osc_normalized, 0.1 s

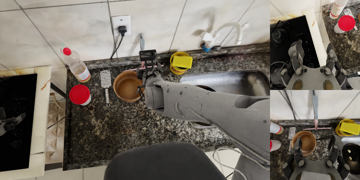R 557 -83 220, 81 2 -59, 1 -100 -2, 95. L 409 524 211, 74 -19 -65, -25 -97 0, 78. Camera 185 21 908, 36 -4 -93, -12 -99 0

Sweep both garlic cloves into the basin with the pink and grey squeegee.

[-0.006, 0.001, 0.004, 0.008, 0.000, 0.000, -0.66, 0.000, 0.000, 0.000, 0.000, 0.000, 0.000, -0.30]
